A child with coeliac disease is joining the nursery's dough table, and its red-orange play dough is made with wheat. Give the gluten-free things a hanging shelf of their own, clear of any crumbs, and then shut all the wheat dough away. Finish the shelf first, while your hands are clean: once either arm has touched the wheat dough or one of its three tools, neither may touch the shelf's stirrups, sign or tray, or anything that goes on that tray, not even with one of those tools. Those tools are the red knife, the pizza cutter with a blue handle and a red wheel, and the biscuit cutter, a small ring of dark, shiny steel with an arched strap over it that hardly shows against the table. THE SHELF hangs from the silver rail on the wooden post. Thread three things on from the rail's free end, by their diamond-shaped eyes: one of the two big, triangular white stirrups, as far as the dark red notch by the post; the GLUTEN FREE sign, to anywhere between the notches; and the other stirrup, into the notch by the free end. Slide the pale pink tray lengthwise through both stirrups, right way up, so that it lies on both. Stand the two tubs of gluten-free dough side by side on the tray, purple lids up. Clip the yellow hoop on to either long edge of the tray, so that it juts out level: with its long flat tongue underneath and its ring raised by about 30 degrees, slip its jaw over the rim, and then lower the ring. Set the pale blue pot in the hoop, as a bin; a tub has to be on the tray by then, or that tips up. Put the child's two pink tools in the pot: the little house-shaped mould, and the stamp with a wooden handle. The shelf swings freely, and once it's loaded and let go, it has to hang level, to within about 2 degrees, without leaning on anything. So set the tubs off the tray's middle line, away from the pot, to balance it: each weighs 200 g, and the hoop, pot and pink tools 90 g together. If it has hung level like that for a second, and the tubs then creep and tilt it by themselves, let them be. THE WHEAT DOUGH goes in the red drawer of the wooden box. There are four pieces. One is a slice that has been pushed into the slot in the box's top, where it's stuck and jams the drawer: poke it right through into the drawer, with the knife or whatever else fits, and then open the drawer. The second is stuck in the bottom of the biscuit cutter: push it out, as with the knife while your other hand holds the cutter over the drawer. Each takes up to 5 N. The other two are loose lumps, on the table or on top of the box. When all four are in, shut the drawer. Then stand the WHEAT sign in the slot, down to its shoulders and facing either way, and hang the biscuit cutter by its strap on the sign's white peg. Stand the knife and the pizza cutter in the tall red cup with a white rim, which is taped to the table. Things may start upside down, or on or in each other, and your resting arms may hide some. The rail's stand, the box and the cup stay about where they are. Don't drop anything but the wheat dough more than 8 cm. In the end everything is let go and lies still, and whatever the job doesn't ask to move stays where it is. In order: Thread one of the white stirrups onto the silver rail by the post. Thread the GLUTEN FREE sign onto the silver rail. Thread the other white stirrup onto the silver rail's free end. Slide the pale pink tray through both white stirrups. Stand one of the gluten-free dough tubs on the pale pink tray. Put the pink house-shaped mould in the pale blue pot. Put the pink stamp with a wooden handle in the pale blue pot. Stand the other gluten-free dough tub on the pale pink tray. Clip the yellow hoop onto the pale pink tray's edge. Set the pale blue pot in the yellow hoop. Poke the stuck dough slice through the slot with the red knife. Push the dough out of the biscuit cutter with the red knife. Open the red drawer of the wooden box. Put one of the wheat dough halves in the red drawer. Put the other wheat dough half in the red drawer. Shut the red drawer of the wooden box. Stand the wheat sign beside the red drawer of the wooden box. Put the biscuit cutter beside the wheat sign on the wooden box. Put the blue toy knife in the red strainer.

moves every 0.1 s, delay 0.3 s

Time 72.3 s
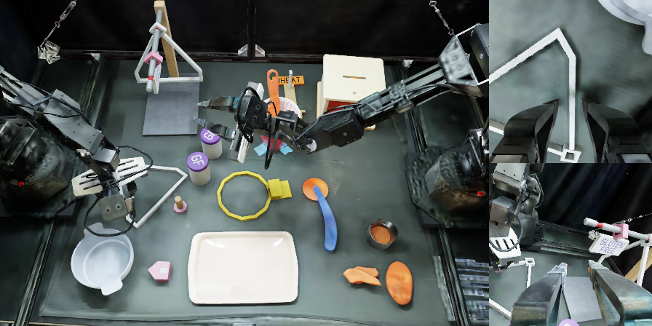C558 R482647371405503530526458587022 L435702353501600498593500536028

L498501501
L498501501
L498501501
L498501501
L498501501
L498501501
L498501501
L498501501
L498501501
L498501501
L498501501501500500473
L498501501501500500473
L499501501501500500485
hold
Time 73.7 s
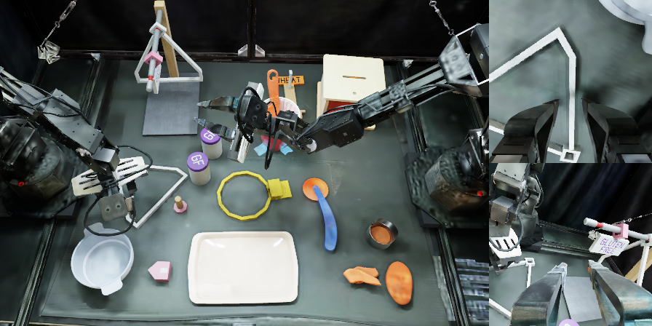C558 R482647371405503530526458587022 L435702353501600498593500537016

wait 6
R499500498497499500500 L500497499
R499500496494498501500 L500493499
R499501492488496502500 L500481500
R498500489484494502500 L503468498
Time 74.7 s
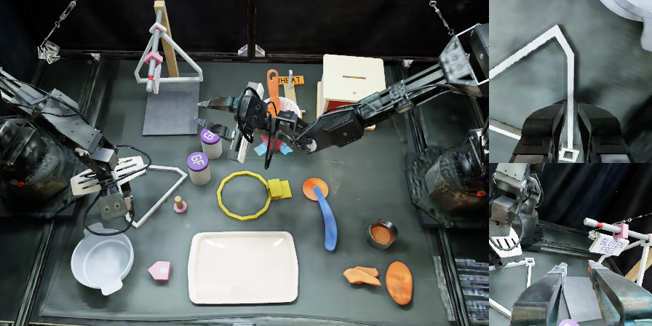C558 R481647371405503530526459587022 L435702353501600499593500537006

R498499488483494502500 L505459497
R499497489483494502500 L506455497
R500495493487496502500 L506464497
R500494494487496502505 L505463496500502499496
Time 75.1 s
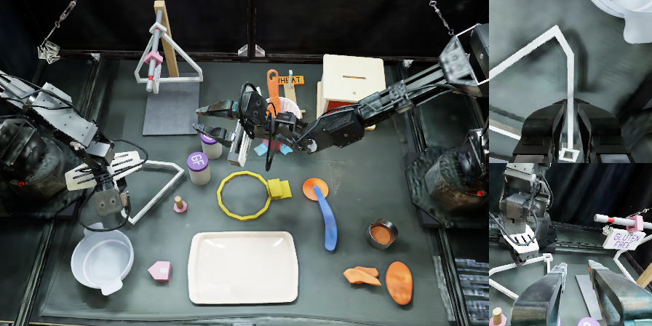C558 R481649367403507524522477595022 L433694354499600500593501537006

R500494492484495502505 L506459496501504499496
R501493495488497502500 L506467495500504499496
R501493495487497502500 L509469492503508500496
R501494493483496502500 L512468489506513501496
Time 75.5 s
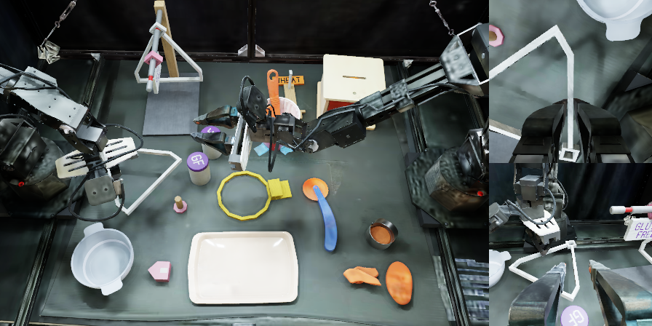C558 R480650362402510516516497599026 L433682354498600500593502536006

R500494490481495501500 L516467483509518502496
R500494491481495501500 L519469479510519503496
R500494491480495501500 L521471477510520503496
R499493491480495501500 L521473476510520503496
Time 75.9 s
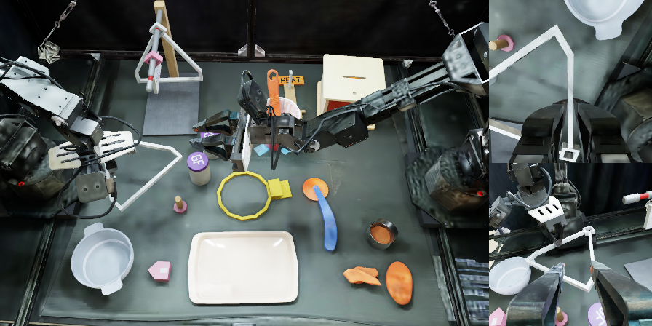C558 R480650358401511509511519598026 L435672352495600507597503524006

R499492490481495500500 L521473475511520502496
R498491491481495500500 L521473474511520502496
R498489495489496502500 L515481481507513501496
R497488497491497502500 L513483483506511500496
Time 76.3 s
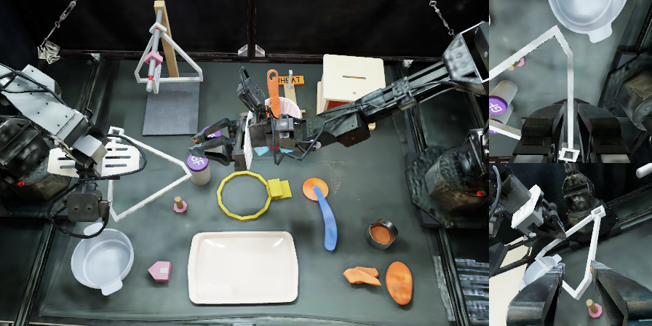C558 R480651353401514500506546589026 L442664345493597522600507501006

R496489497489497502500 L514482483506511500496
R496488498489498502500 L513482481506512500496
R497490500494499502500 L509486486504508499496
R496492500491498501500 L508488488503507499496
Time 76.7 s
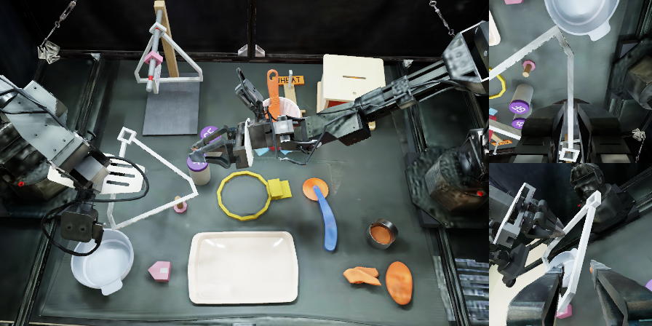C558 R480651350401514492503561579026 L446659339494594532598511486006

R495491498488497501500 L508488489503506499496
R495492499489497501500 L508488489503506499496
R496494501494498501500 L505490491501505499496
R495495500491498500500 L504492493500503498496
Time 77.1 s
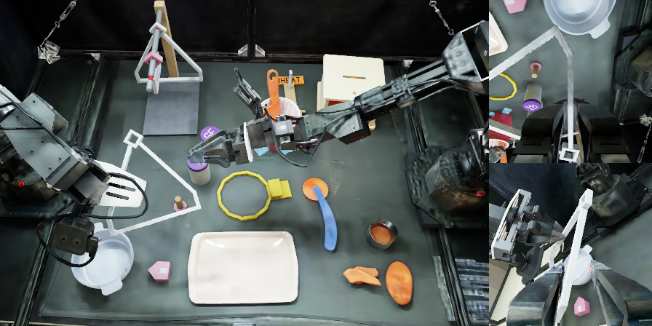C558 R479649348402513488501572570026 L448657336496592538597514478006

R494494499486497500500 L503493494
R494495500489497500500 L503494495
R493496501489497500500 L502494495
R493495501486497500500 L502494495
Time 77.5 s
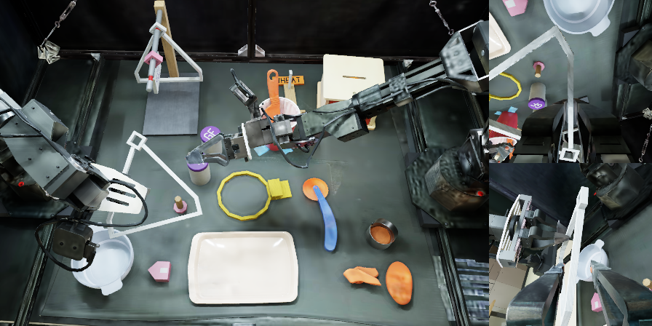C558 R479649346402513482500582557026 L449656335496592540596515475006

R494496502489497500500 L501495496
R495496503493498500500 L501496498
R495496504 L501498499
R496495505
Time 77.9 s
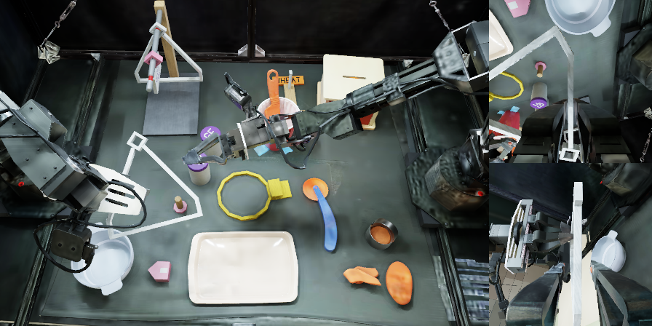C558 R477649345403511477500591542026 L450655334498592540596513474006

R497495505
R497496506
R497496506
R497496506
